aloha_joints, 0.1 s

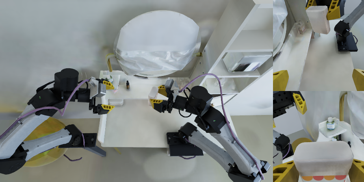R joints 38 24 41 -27 -26 3, 123 -118 321, 42 89 -16, 89 -44 -13, 59. L joints -44 47 61 -42 37 23, 110 69 338, 10 -92 -38, -99 -7 -9, 83. Camera -172 -37 878, 50 0 -87, -1 -100 -1
[-0.761, 0.829, 1.062, -0.736, 0.641, 0.408, 0.88, 0.663, 0.425, 0.710, -0.469, -0.461, 0.051, 0.62]

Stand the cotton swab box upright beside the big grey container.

[-0.743, 0.816, 1.036, -0.764, 0.636, 0.417, 0.89, 0.763, 0.453, 0.886, -0.799, -0.175, 0.048, 0.39]
